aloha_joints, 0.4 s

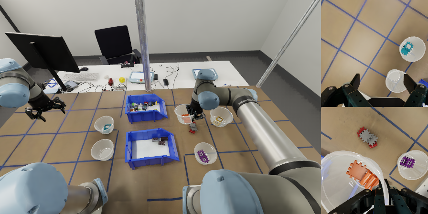R joints 81 -98 109 -98 -88 46, 427 -293 255, -6 3 -100, -82 -58 3, 7. L joints -60 -78 -100 -89 90 -1, 425 472 348, 4 2 -100, 52 -85 0, 90. Camera -48 -67 901, 67 -4 -74, -6 -100 0
[-1.041, -1.360, -1.743, -1.556, 1.573, -0.012, 1.00, 1.420, -1.714, 1.898, -1.708, -1.543, 0.800, 0.08]

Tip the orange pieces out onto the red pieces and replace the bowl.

[-1.041, -1.360, -1.743, -1.556, 1.573, -0.012, 1.00, 1.233, -1.727, 1.843, -1.584, -1.643, 0.987, 0.08]
